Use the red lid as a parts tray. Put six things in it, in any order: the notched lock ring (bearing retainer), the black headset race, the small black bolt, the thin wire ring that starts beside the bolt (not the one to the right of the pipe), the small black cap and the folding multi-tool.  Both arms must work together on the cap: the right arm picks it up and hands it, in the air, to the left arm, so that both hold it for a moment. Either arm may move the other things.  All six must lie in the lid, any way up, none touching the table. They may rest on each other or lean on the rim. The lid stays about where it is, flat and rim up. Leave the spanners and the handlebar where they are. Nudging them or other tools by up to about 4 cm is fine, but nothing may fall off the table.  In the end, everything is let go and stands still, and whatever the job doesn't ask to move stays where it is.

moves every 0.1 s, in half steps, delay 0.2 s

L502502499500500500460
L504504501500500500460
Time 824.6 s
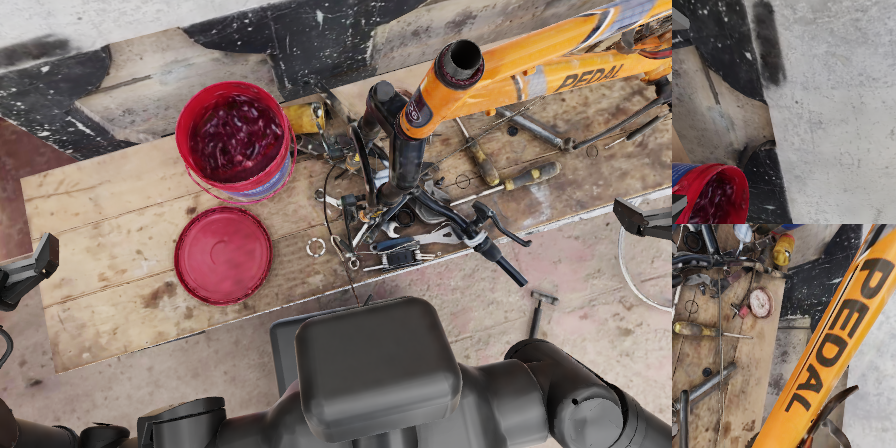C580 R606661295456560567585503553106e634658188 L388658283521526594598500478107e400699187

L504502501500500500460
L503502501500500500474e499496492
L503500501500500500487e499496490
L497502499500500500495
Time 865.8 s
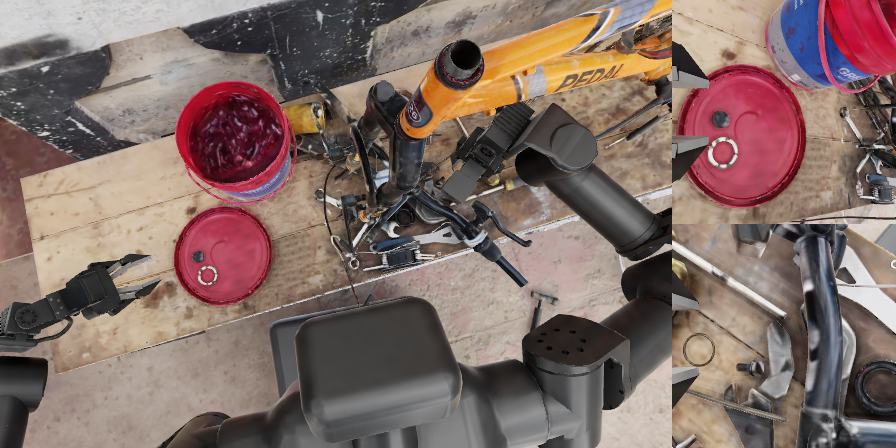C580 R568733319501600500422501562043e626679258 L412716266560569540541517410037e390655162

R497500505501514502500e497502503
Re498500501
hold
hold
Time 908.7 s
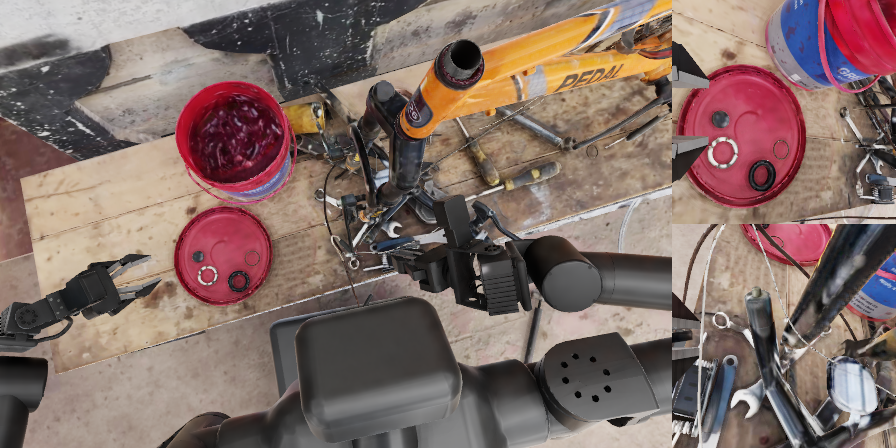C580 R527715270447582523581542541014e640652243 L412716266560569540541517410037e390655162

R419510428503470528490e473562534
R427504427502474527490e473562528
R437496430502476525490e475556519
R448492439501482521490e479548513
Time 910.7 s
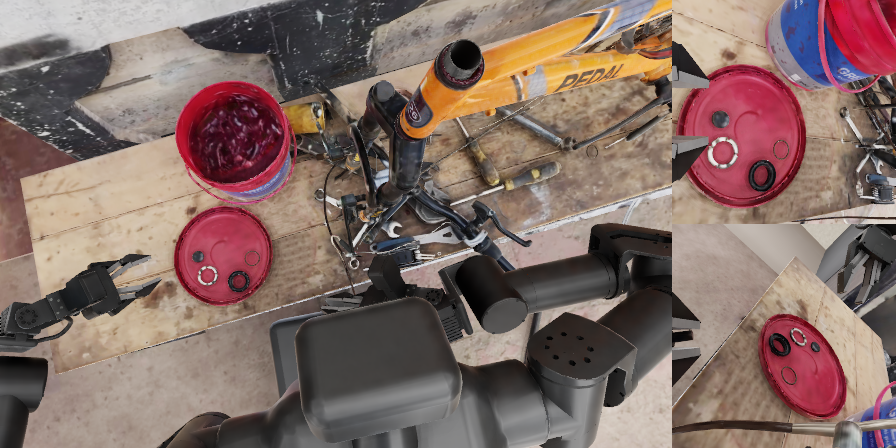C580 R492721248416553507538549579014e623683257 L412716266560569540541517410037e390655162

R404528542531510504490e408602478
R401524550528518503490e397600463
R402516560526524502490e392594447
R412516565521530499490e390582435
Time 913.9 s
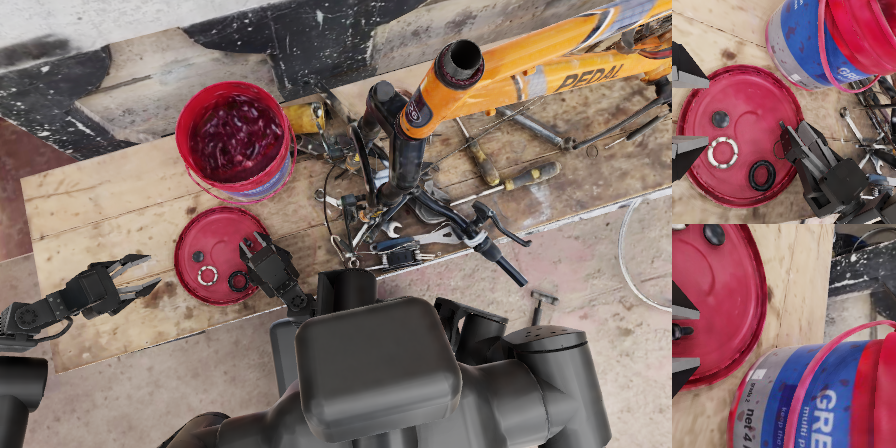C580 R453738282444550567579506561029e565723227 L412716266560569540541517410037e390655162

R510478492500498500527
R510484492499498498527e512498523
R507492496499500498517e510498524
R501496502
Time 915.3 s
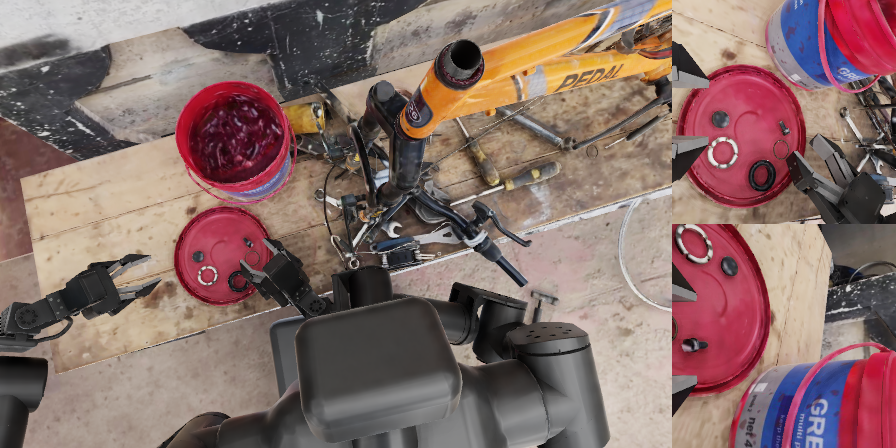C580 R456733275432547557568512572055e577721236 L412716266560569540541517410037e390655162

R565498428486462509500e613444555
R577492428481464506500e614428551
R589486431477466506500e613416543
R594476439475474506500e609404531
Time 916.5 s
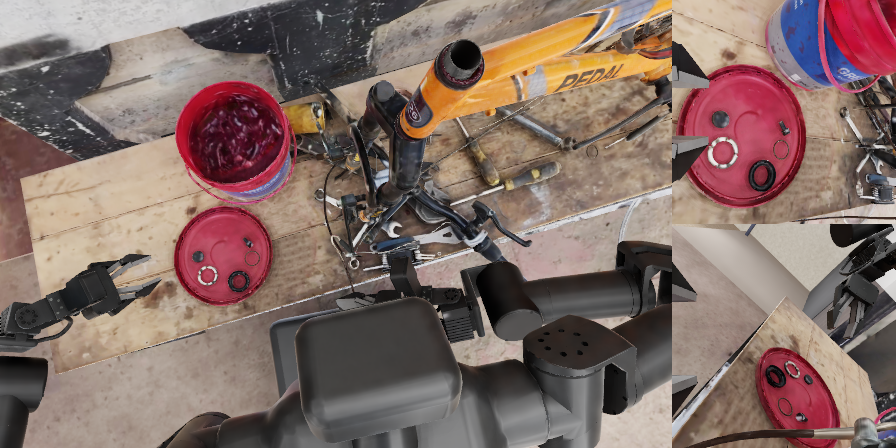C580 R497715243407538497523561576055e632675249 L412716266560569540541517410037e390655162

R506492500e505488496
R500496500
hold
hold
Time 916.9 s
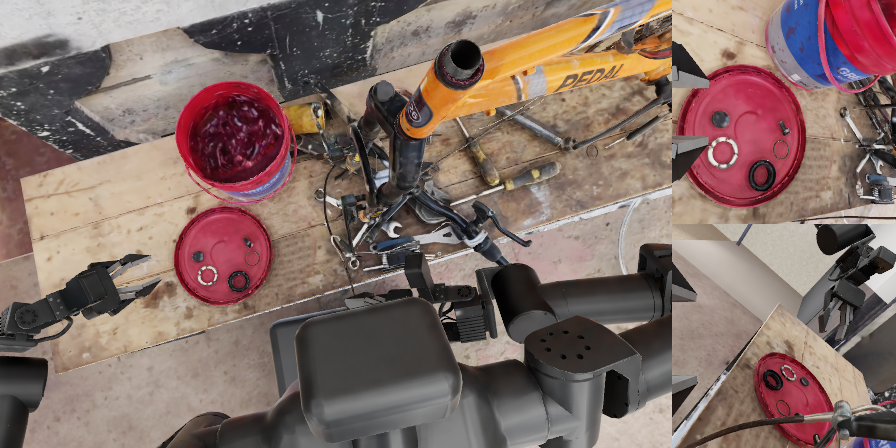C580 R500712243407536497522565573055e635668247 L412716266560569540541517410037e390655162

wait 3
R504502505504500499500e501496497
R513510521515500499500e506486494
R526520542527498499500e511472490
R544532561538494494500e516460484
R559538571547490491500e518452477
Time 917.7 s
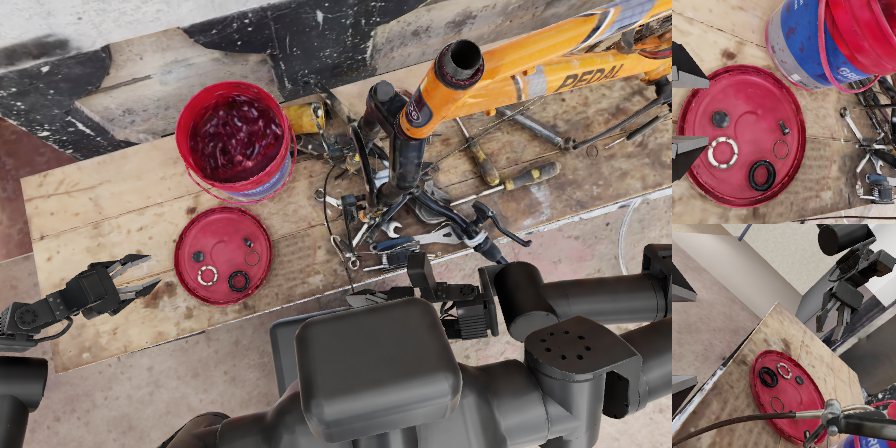C580 R502712246406535499521560577055e636666246 L412716266560569540541517410037e390655162

R573542573553488487500e518446471
R587546570551484481500e517444467
R597546565549480475500e515444463
R604546560546480472500e513448462
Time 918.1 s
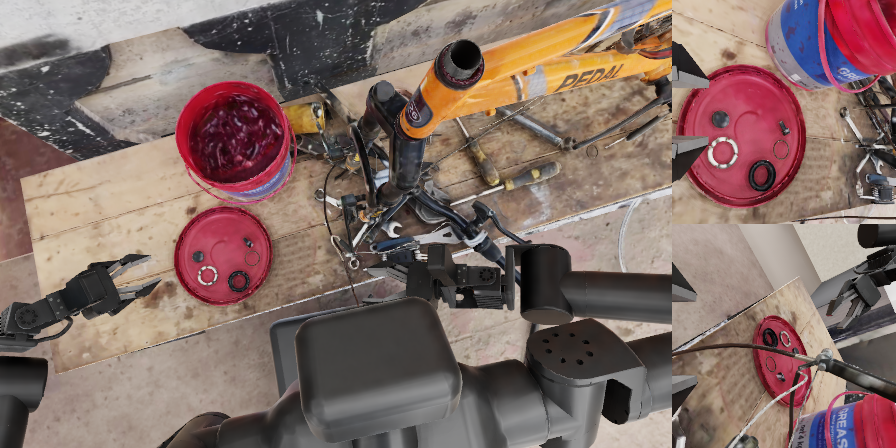C580 R514719258409541503515529595055e639657241 L412716266560569540541517410037e390655162

R603544550539480470500e508456461
R597538537530482471500e506464466
R577528529522488478500e504472473
R551518519512494485500e501484483
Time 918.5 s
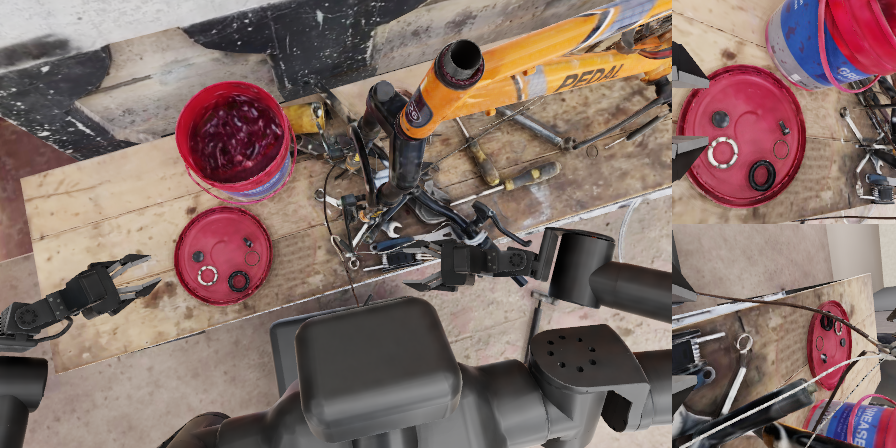C580 R534729268418557503501497600055e642648234 L412716266560569540541517410037e390655162

R521506508504498494500e500494494
R505502503
hold
hold
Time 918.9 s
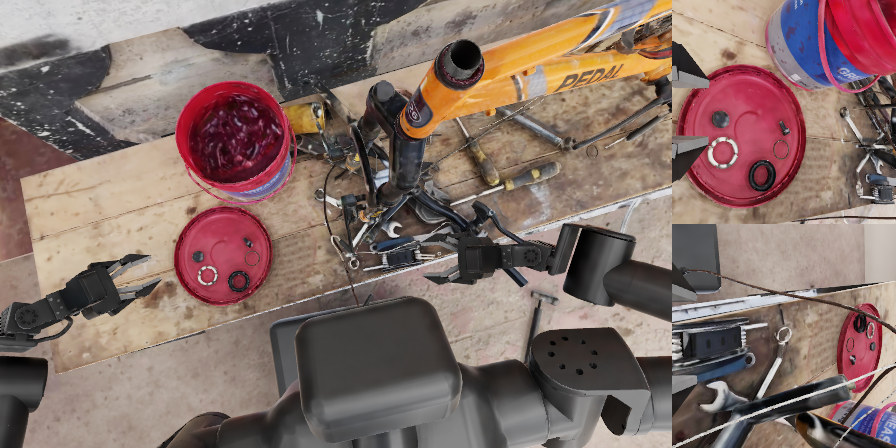C580 R543731271423563504496489599055e642644231 L412716266560569540541517410037e390655162

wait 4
R482514504e497518518
R449540506e492554551
R437544502e487564557
R463522496e491536530
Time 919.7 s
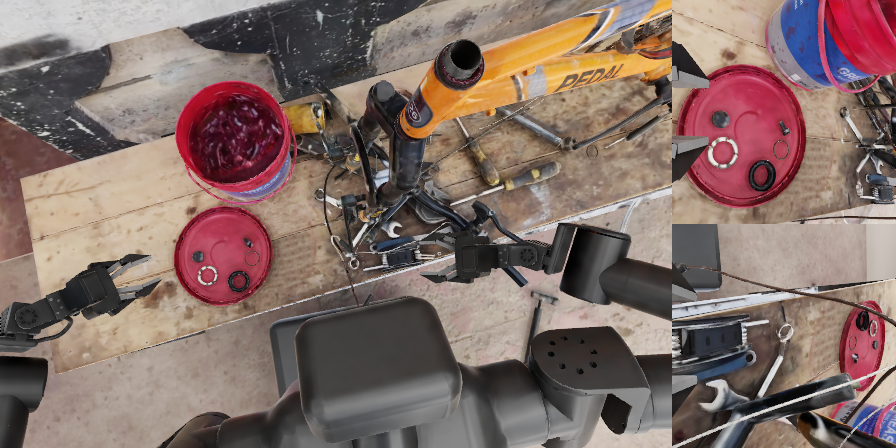C580 R542733272423563505497489599055e642645232 L412716266560569540541517410037e390655162

R491506497
hold
hold
hold
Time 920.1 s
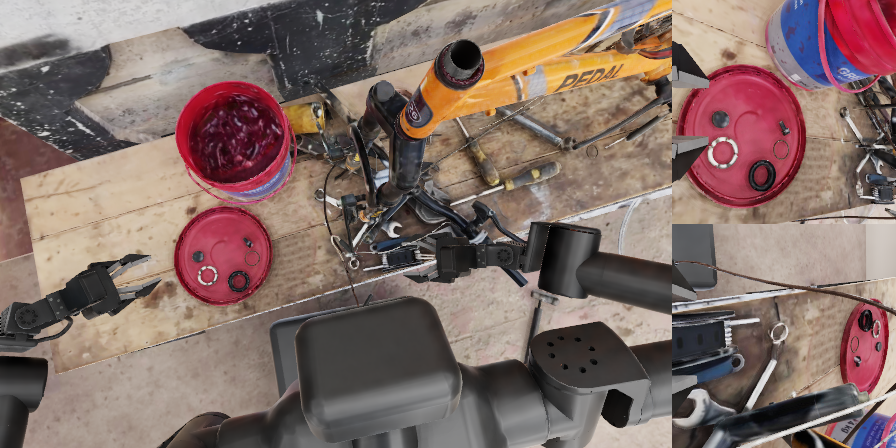C580 R534738272423563504496489599055e640653239 L412716266560569540541517410037e390655162

R502500499500500500460
R500500500500500500460
R500500500500500500460
R500500500500500500460
R500500500500500500460
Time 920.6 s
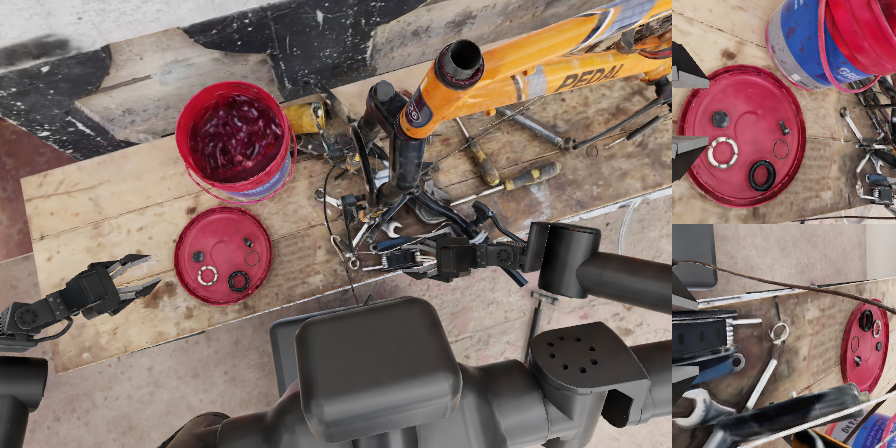C580 R534738272423563504496489599042e640653239 L412716266560569540541517410037e390655162

R500500500500500500460
R510492499
R518486498
R523478499
R520476498
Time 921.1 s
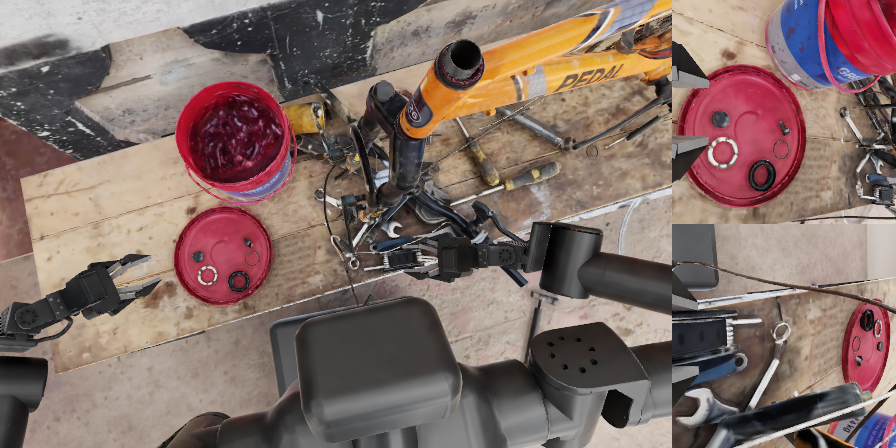C580 R536738272423564504496489599042e641652238 L412716266560569540541517410037e390655162

R521476499
R522478497
R522478497
R516482497
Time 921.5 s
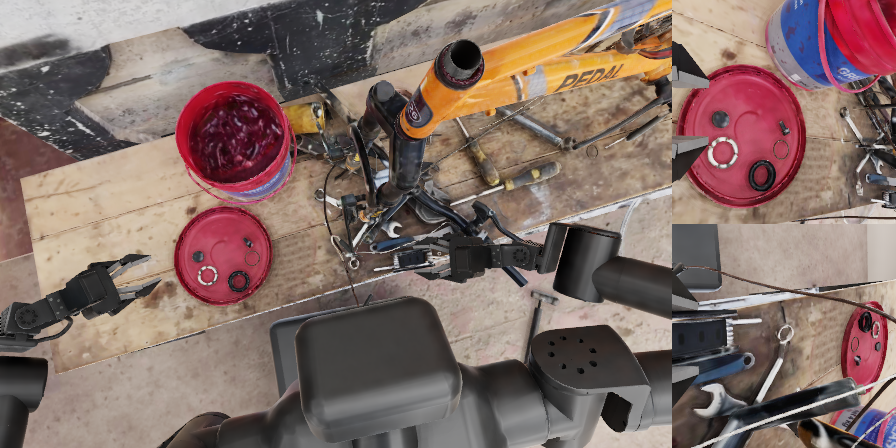C580 R540735272423564504496489599042e642648235 L412716266560569540541517410037e390655162

R506488500
R500492500
R497494499
R497494499
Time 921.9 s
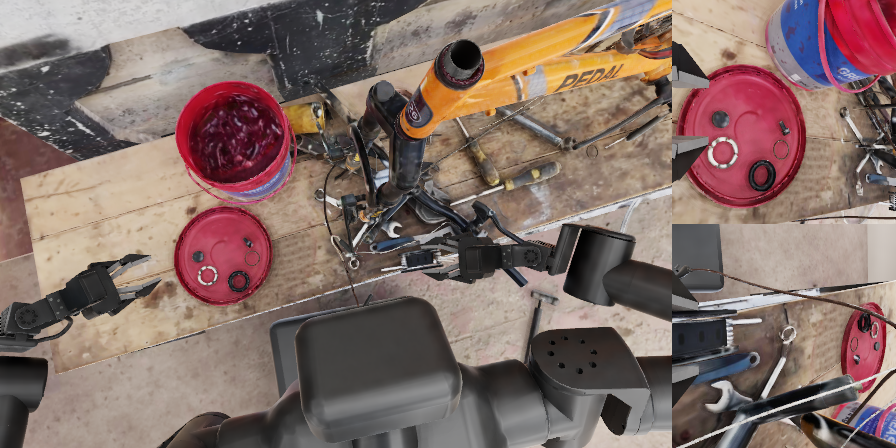C580 R543732272423564504496489599042e642644231 L412716266560569540541517410037e390655162

R497494499
R497494499
R497494499
R498496501
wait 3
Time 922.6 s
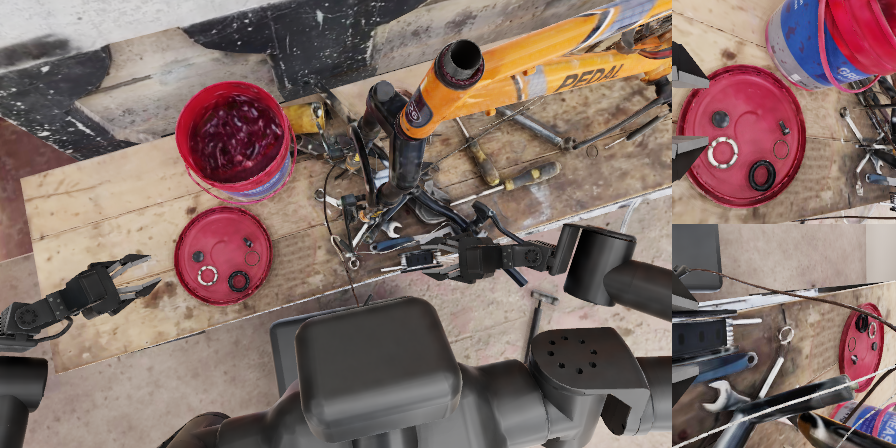C580 R543732271423563504496489599042e642644231 L412716266560569540541517410037e390655162

R482494485494502506490e499504504
R442478452478510522490e499516511
R400456413456518538490e498530520
R384440393441526545490e496540525
R397436399435528540490e495542523
R422446416440524530490e496538518
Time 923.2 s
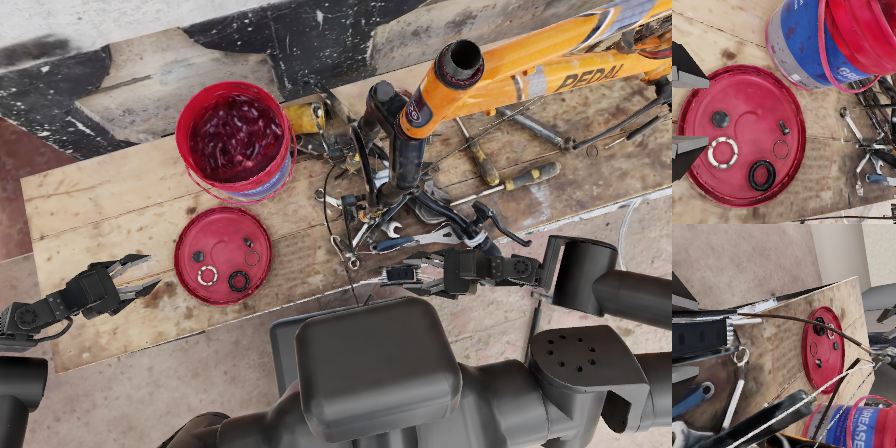C580 R529725261412548502508511599042e642648233 L412716266560569540541517410037e390655162

R453464448459516518490e497526509
R481484475482506508490e499512504
R496498493
hold
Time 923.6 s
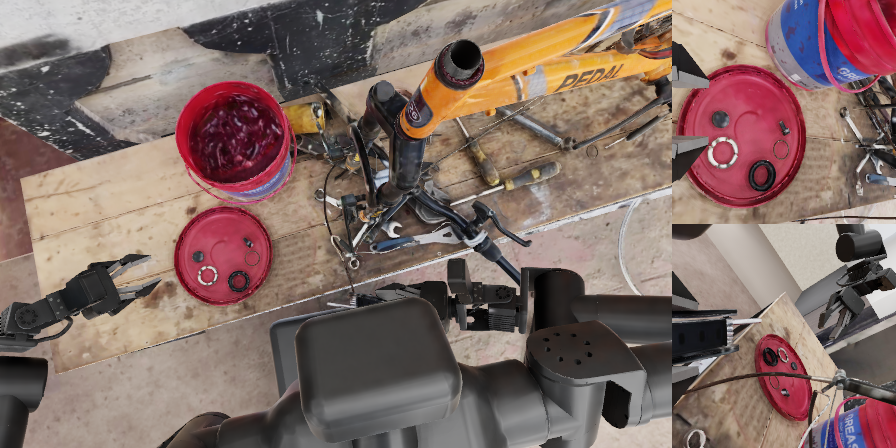C580 R516716248405532502517545588042e641654236 L412716266560569540541517410037e390655162

hold
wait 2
R495504497501498497490e499506504
R480514496503496495490e494524519
R460524492505494490490e485548537
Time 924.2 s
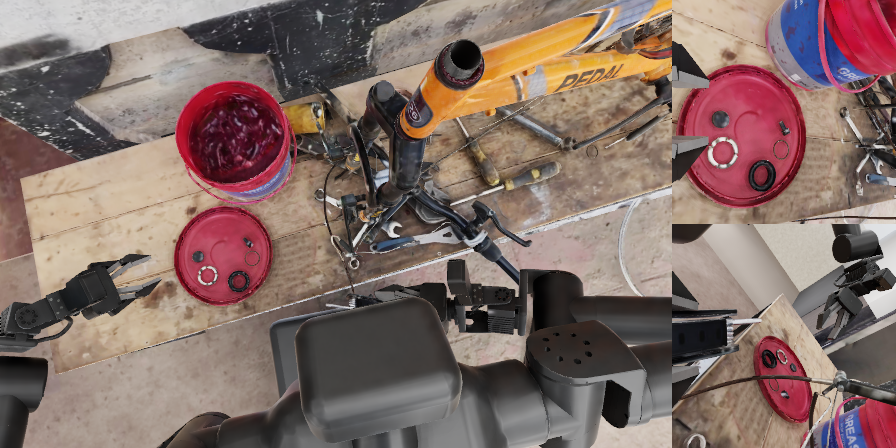C580 R516715247405531502518547587042e641654237 L412716266560569540541517410037e390655162

R444532489510490486490e472568556
R430530487516486486490e459578568
R422526488524484484490e444584578
R421518490530482484490e428582583
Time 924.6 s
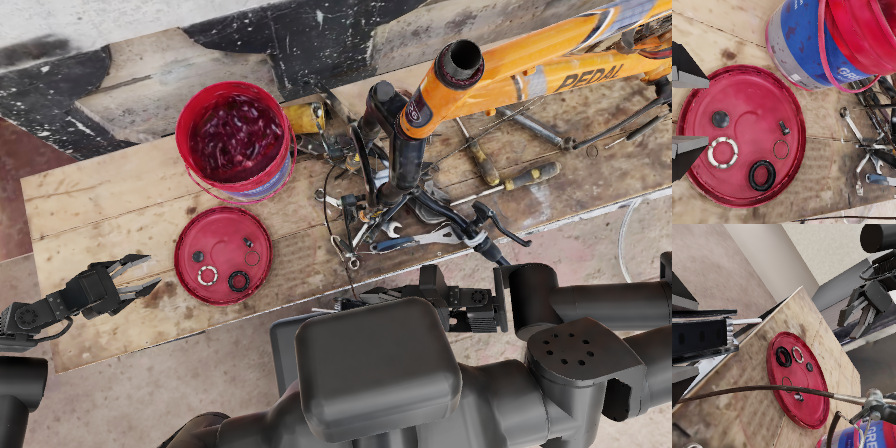C580 R507723246409541500518540590042e636665245 L412716266560569540541517410037e390655162

R420504495536482488490e417574580
R425494502539486491490e411564576
R432484504538488494490e410552566
R441478505535488497490e417538555
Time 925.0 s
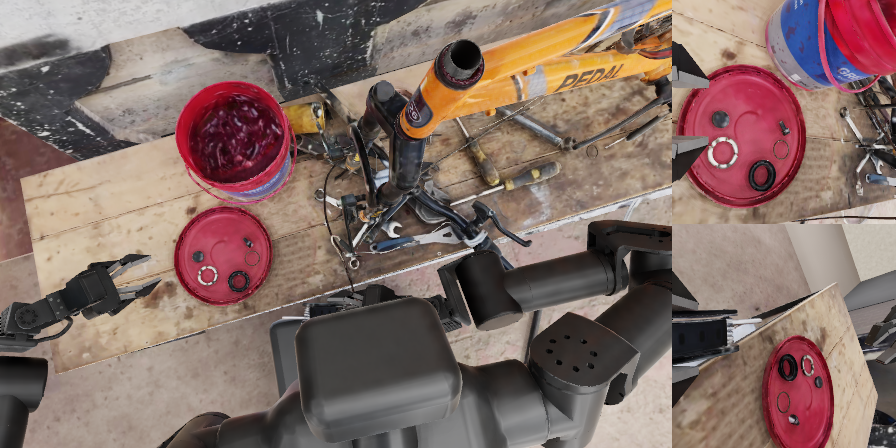C580 R492728245415552502512516598042e622681261 L412716266560569540541517410037e390655162

R453476505529492499490e434526541
R472484503519496500490e458514525
R487490500507498502490e484506509
hold
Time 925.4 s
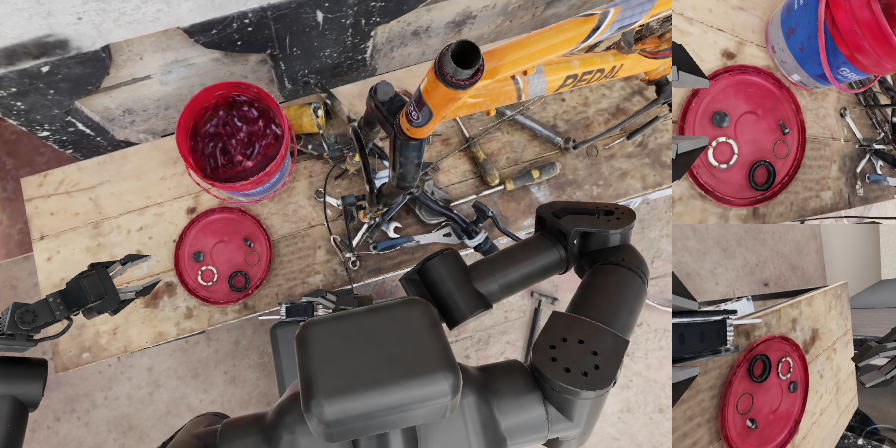C580 R482725246416554509506493600042e608688271 L412716266560569540541517410037e390655162

hold
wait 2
R493500504e492506501
R470504512507502502490e473528496
R439508525511506507490e447558486
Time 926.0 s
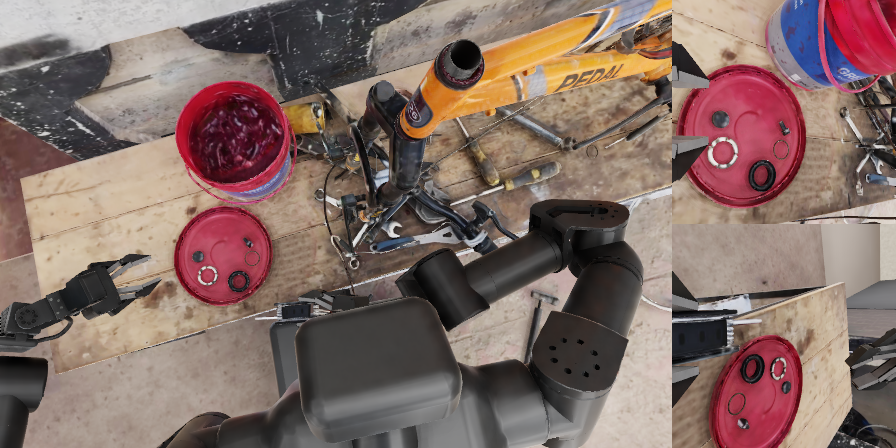C580 R481724246416553510506491599042e605690271 L412716266560569540541517410037e390655162

R412508533512514511490e425580470
R397508545510522511490e407594449
R391504553506530511490e396598427
R401508564498538507490e389590408
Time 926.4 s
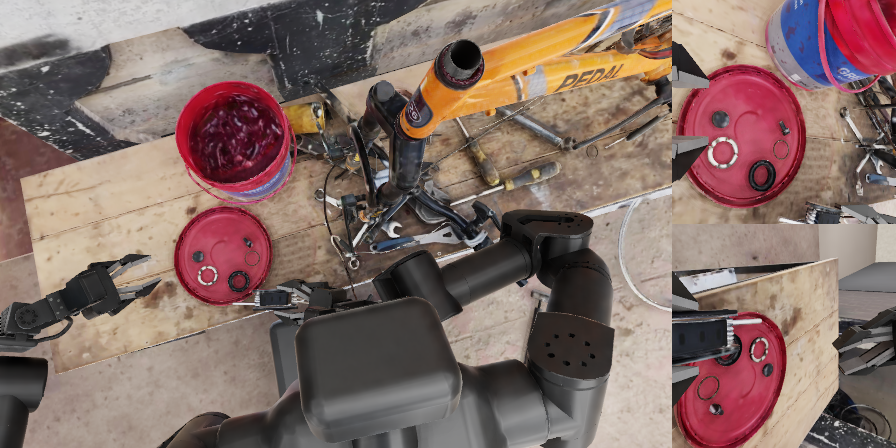C580 R467725253414547521514482597042e594701267 L412716266560569540541517410037e390655162

R418516565492542503490e391576395
R442526561489544497490e401556392
R463536548484538495490e414538400
R482538533483530493490e435522418
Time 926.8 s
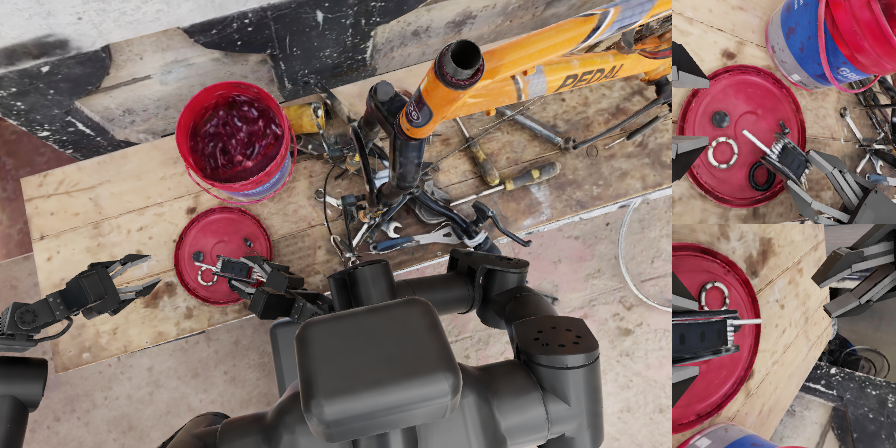C580 R449728268422544544540481590042e573717250 L412716266560569540541517410037e390655162

R492528515487518494490e460510448
R497512503493508498490e484504478
hold
hold
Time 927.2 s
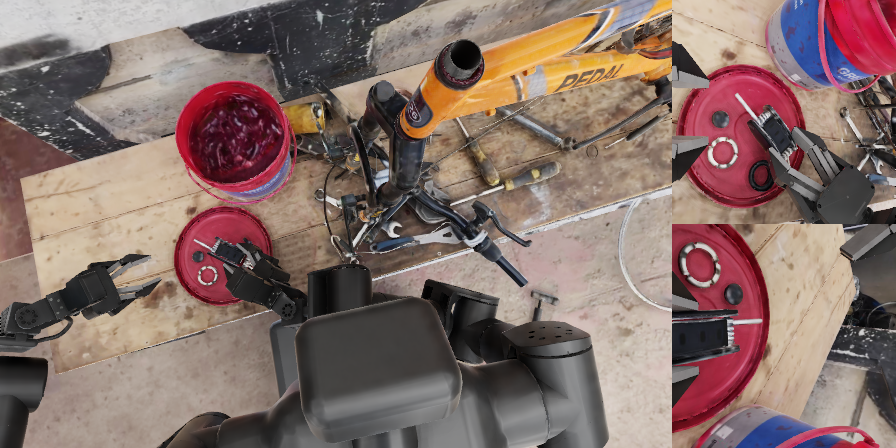C580 R446733274433551554555487582042e561722236 L412716266560569540541517410037e390655162

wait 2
R497498499500500500516
R497498499500500500516
R499500498500500500514
hold
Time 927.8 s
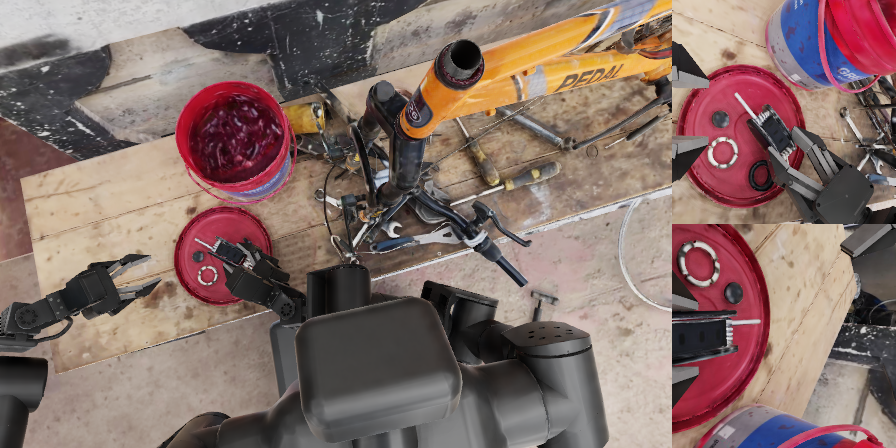C580 R446733274433552554556487582048e561722236 L412716266560569540541517410037e390655162

R502504499
R502504499
R501504497
R502504499
R502504499
R501504497
R501504497
R502504499
R501504497
R501504497
R502504499
R501504497
R501504497
R502504499
R501504497
R501504497
R506482494496498508500e518500503
R518432485490494527500e546502504
R534392482488492540500e566502503
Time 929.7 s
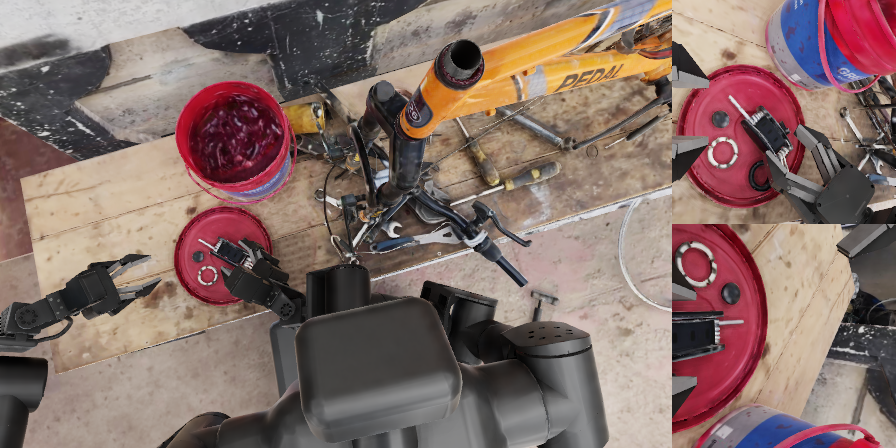C580 R445733274433551554556487582057e560722236 L412716266560569540541517410037e390655162

R534406482490494533500e557500500
R520462491496498514500e527500499
R508498497
R502508499
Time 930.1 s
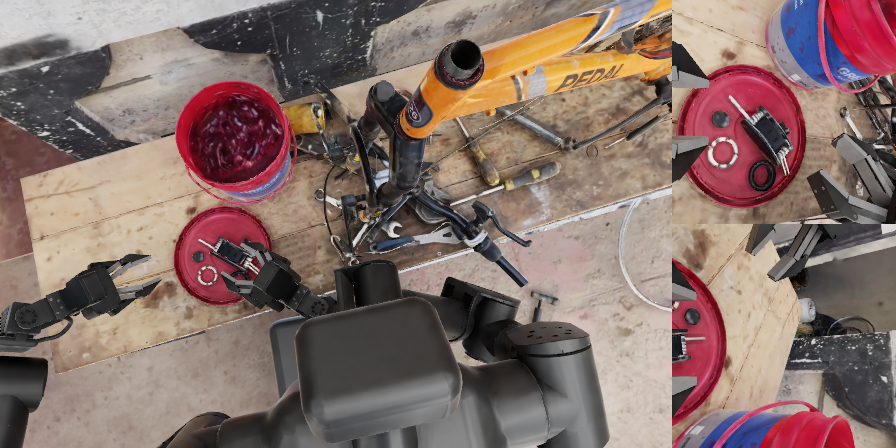C580 R450715271420538547553507584057e570722236 L412716266560569540541517410037e390655162

R501506497
R501506497
R501506497
R501506497
R501506497
R501506497
R502504499
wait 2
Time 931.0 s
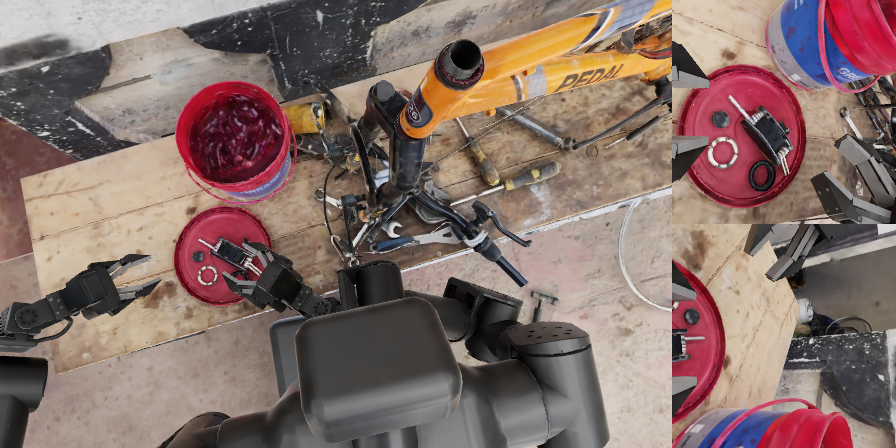C580 R450714270420537547553508584057e571722236 L412716266560569540541517410037e390655162

hold
hold
hold
hold
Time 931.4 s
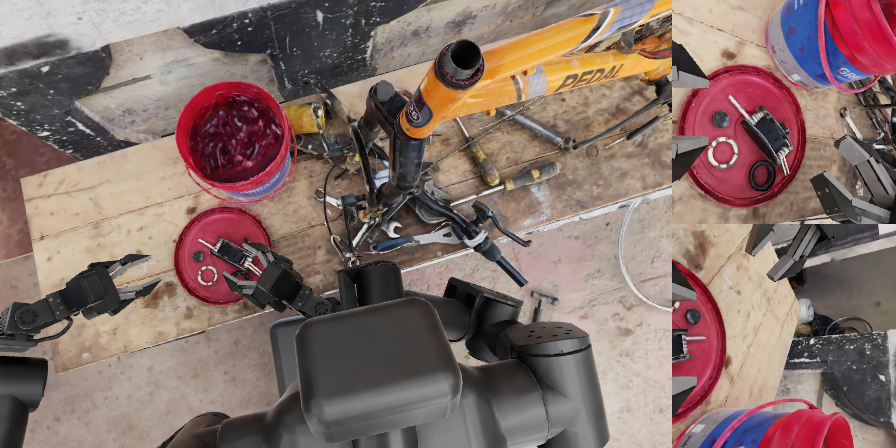C580 R450714270420537547553508584057e571722236 L412716266560569540541517410037e390655162

hold
hold
hold
hold
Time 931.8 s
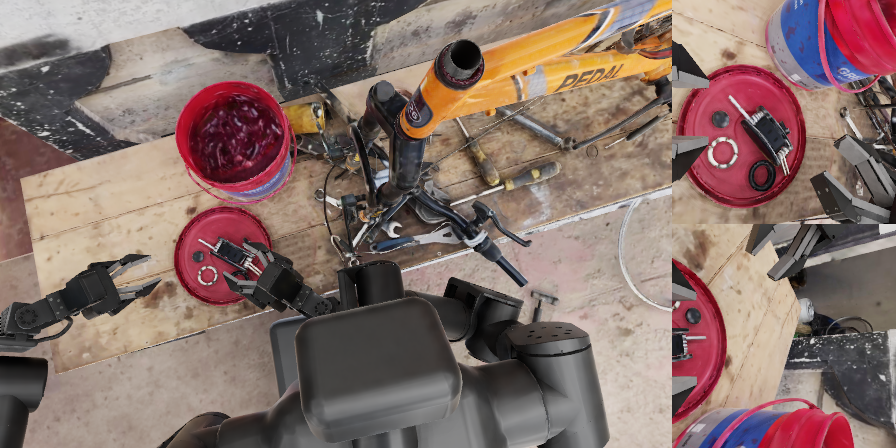C580 R451714270420537547553507584057e571722236 L412716266560569540541517410037e390655162

hold
hold
hold
hold
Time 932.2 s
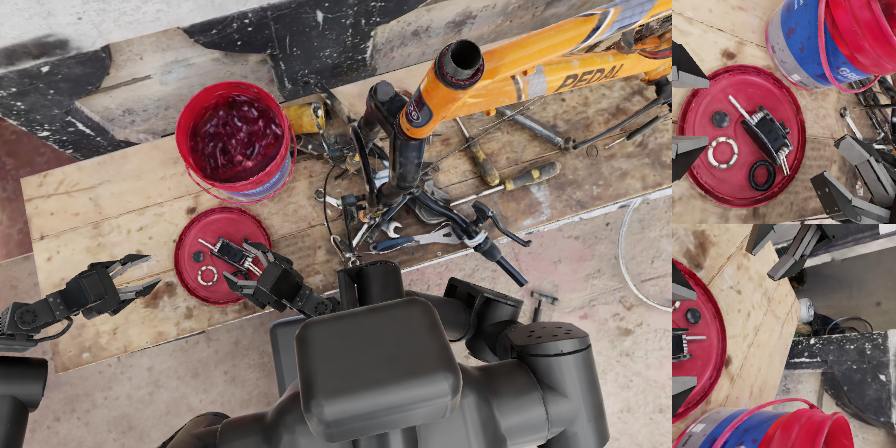C580 R451714270420537547553507584057e571722236 L412716266560569540541517410037e390655162

done
